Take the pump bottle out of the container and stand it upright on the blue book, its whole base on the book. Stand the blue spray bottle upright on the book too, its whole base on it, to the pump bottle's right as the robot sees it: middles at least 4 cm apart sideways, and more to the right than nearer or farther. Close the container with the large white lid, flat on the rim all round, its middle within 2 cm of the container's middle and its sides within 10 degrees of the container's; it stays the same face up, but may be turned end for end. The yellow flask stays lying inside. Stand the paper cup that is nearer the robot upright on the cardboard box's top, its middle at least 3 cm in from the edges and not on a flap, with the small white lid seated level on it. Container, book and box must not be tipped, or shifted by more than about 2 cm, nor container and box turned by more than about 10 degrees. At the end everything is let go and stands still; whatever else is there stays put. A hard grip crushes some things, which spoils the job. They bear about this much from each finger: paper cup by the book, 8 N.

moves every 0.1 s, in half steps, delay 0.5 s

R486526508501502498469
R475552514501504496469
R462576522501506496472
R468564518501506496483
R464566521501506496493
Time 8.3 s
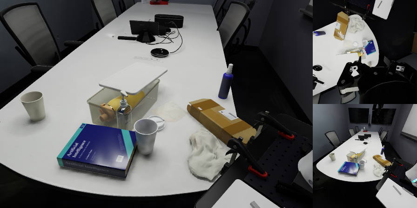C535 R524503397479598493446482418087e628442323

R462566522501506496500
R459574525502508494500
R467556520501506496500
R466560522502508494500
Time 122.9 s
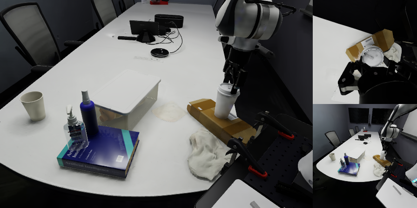C535 R581608434495600494507494400085e592453368

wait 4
R500454500
R500408500
R499366497
R493336489
R495370479496504505500
R497414473496504505500
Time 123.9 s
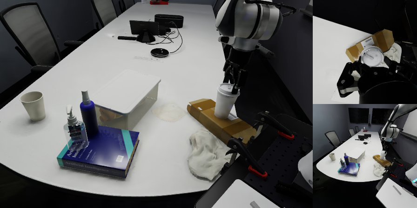C535 R582608434495600494507494400087e594451366

R504460472495504502500
R505488474494504498500
R508498479493502495500
R506496485496502494500
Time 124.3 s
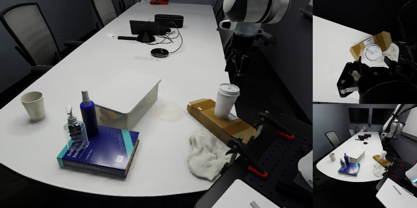C535 R581591437496600496509496400087e601447359

R505494491
R502492494
R501492496
R501494498
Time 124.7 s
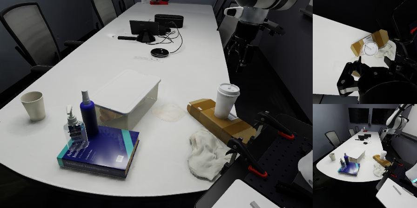C535 R581587435493600495508496400087e608444353

hold
hold
hold
hold
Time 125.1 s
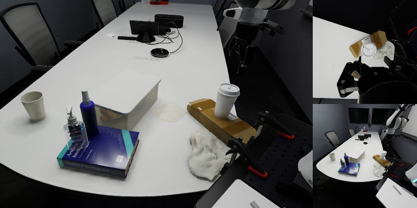C535 R582586434495600494507494400087e608444352

hold
hold
hold
hold
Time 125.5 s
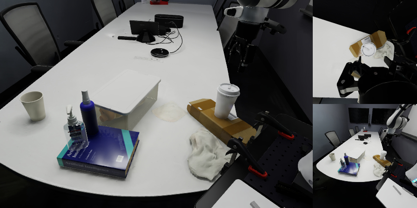C535 R582586434495600494507494400087e609443352

hold
hold
hold
hold
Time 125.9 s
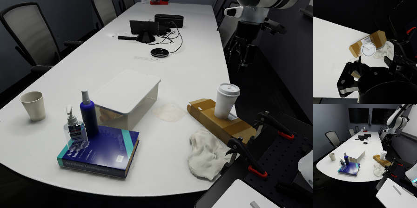C535 R582586433495600494507494400087e609443352

hold
hold
hold
hold
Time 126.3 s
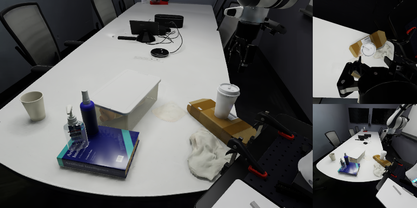C535 R582586433495600494507494400087e609443352

done
